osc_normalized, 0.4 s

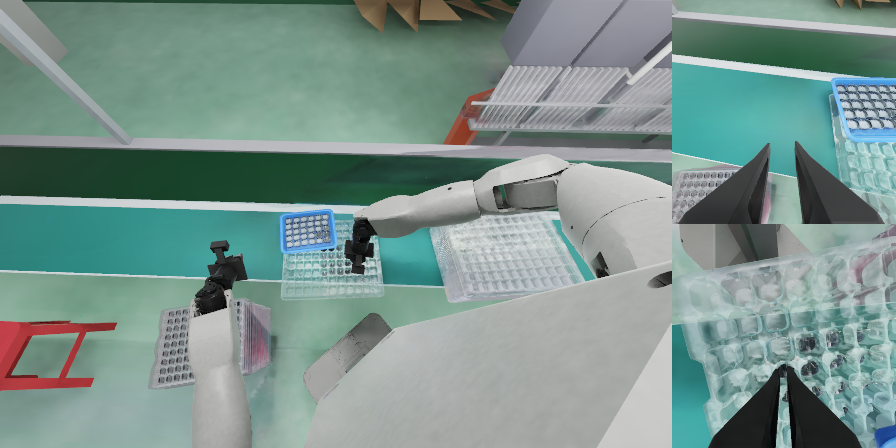R 349 -213 27, -23 25 -94, 72 70 0, 8. L 592 118 143, 65 -39 -65, -52 -86 0, 28. Base. Head -38 63. Camera 185 10 900, 35 -27 -90, -62 -78 -1

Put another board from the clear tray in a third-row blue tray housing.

[0.003, -0.010, 0.016, 0.009, 0.010, -0.007, 1.00, 0.000, 0.000, 0.000, 0.000, 0.000, 0.000, 0.33, 0.000, 0.000, 0.000, 0.000, 0.000]
